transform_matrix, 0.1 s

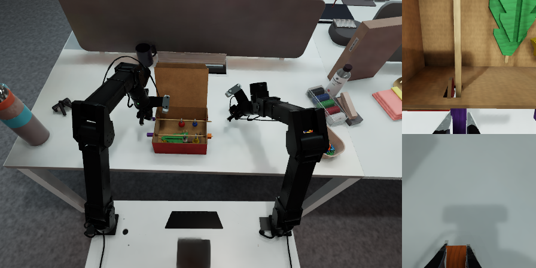R 469 -156 56, 50 47 -72, 67 -74 -3, 15. L 403 187 78, 0 -17 -99, -100 1 -1, 11. Camera -182 -1 871, 54 -2 -84, 0 -100 3
right matrix: 0.551 0.668 0.501 0.469 0.470 -0.744 0.474 -0.156 0.689 -0.026 -0.724 0.056; gripper: 0.015
left matrix: -0.015 -1.000 0.004 0.403 -0.985 0.014 -0.169 0.187 0.169 -0.006 -0.986 0.078; gripper: 0.011

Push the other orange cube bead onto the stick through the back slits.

right matrix: 0.429 0.798 0.423 0.457 0.568 -0.603 0.561 -0.144 0.702 -0.001 -0.712 0.064; gripper: 0.000
left matrix: -0.015 -1.000 0.005 0.403 -0.985 0.014 -0.169 0.187 0.169 -0.007 -0.986 0.078; gripper: 0.000
